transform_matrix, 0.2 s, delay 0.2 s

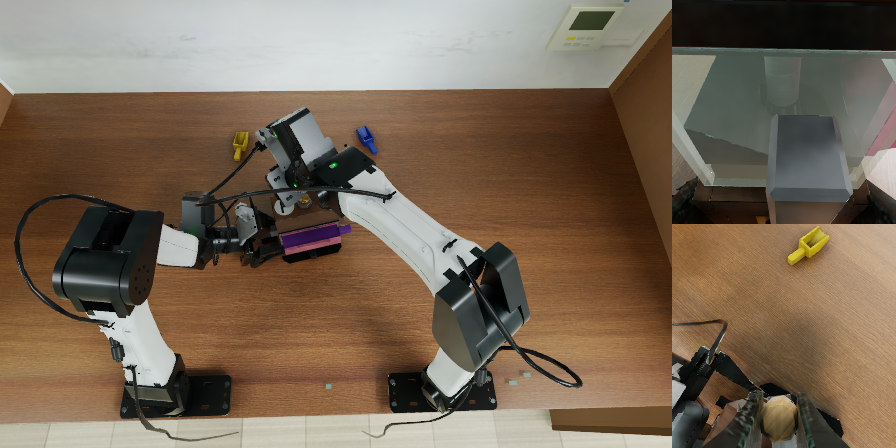R 369 45 212, 48 43 -77, 66 -75 -1, 16. L 320 67 41, 21 -91 -36, -97 -23 0, 64. Camera -46 -36 878, 43 -2 -90, -2 -100 2
right matrix: 0.581 0.656 0.482 0.369 0.499 -0.755 0.426 0.045 0.643 -0.007 -0.765 0.212; gripper: 0.016
left matrix: 0.086 -0.973 0.213 0.320 -0.350 -0.229 -0.908 0.067 0.933 0.003 -0.360 0.041; gripper: 0.064

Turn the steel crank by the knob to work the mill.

right matrix: 0.578 0.653 0.490 0.375 0.498 -0.757 0.422 0.038 0.647 0.000 -0.763 0.213; gripper: 0.009
left matrix: 0.085 -0.973 0.213 0.320 -0.351 -0.229 -0.908 0.067 0.932 0.002 -0.361 0.041; gripper: 0.023
